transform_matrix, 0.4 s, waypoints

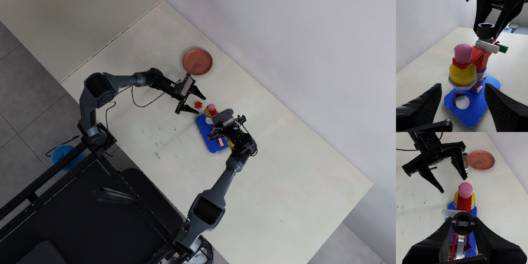R 413 -50 209, 16 68 -71, 97 -23 0, 31. L 415 71 157, 35 -86 -37, -93 -37 0, 66. Camera 105 -255 1337, 18 20 -96, 73 -68 0
right matrix: 0.170 0.972 0.162 0.413 0.691 -0.235 0.683 -0.050 0.702 -0.004 -0.712 0.209; gripper: 0.031
left matrix: 0.132 -0.929 0.347 0.415 -0.343 -0.371 -0.863 0.071 0.930 -0.005 -0.367 0.157; gripper: 0.066

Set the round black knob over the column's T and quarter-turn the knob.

right matrix: 0.436 0.792 0.427 0.412 0.557 -0.611 0.563 -0.049 0.707 -0.008 -0.707 0.209; gripper: 0.000
left matrix: 0.132 -0.928 0.347 0.415 -0.343 -0.371 -0.863 0.071 0.930 -0.005 -0.367 0.157
